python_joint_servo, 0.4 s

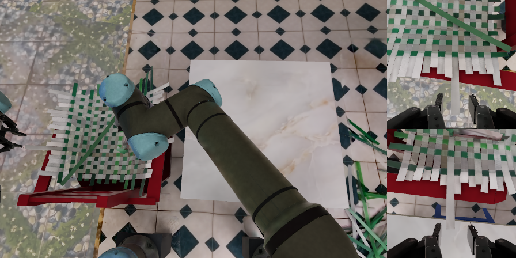R joints 122 -76 99 -110 -97 119, 406 147 160, 1 -14 -99, 100 7 0, 40. L joints 131 -67 94 -111 -98 -51, 381 685 117, 0 -18 -98, -100 -5 1, 39. Camera 165 -15 916, 32 7 -94, 4 -100 -6
right.servo_j([2.135, -1.318, 1.731, -1.919, -1.696, 2.085])
right.gripper.move(0.040)
left.servo_j([2.278, -1.172, 1.638, -1.941, -1.713, -0.895])
left.gripper.move(0.039)

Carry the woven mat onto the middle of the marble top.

right.servo_j([2.141, -1.273, 1.789, -2.022, -1.696, 2.093])
left.servo_j([2.280, -1.126, 1.705, -2.055, -1.714, -0.892])
left.gripper.move(0.040)
